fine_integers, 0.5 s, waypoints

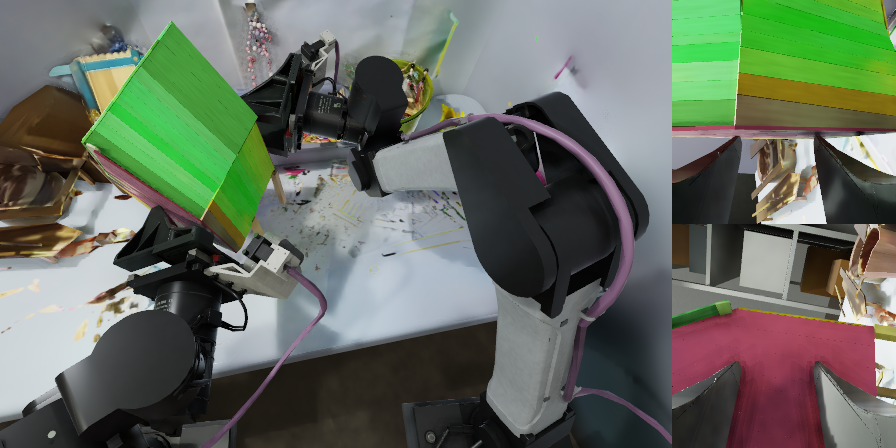R 402 95 205, 22 97 11, 16 7 -98, 54. L 244 150 203, 99 -1 -13, -12 -43 -89, 54. Camera 60 -1 557, 45 -7 -89, -8 -100 3
40175,9508,20516,-14672,658,-2958,5404,24435,15050,20344,-16471,10473,-14554,5432

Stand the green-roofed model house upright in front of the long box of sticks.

37546,10880,19158,-14413,142,-1850,5436,25052,14711,20461,-15297,11420,-14459,5430
